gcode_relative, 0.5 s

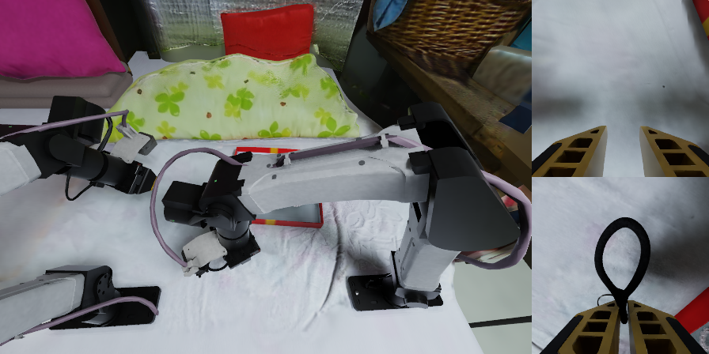R 85 44 62, 0 3 -100, 89 46 1, 4. L 253 266 116, 44 -21 -87, -43 -90 0, 25. Camera -86 4 542, 62 -6 -78, -6 -100 4

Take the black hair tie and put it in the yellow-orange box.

T1 G91 G1 X1.0 Y1.5 Z0.7 A1.0 B0.7 C0.3 S0.0
T2 G91 G1 X0.0 Y0.0 Z0.0 A0.0 B0.0 C0.0 S26.0
